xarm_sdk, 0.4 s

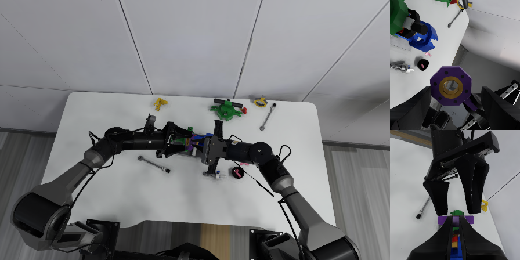R 297 -33 263, 30 81 -51, 93 -11 36, 8. L 311 7 240, 18 -90 -41, 37 -32 87, 70. Camera 58 -45 958, 38 3 -92, 5 -100 -1
right.set_servo_cartesian([296.8, -32.9, 262.8, 145.0, -51.2, 111.8])
right.set_gripper_position(66)
left.set_servo_cartesian([310.7, 7.2, 239.7, 115.1, 16.0, 18.6])
left.set_gripper_position(595)

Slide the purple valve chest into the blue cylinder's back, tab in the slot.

right.set_gripper_position(0)
left.set_servo_cartesian([305.1, 22.5, 241.6, 116.1, 16.6, 18.6])
left.set_gripper_position(600)
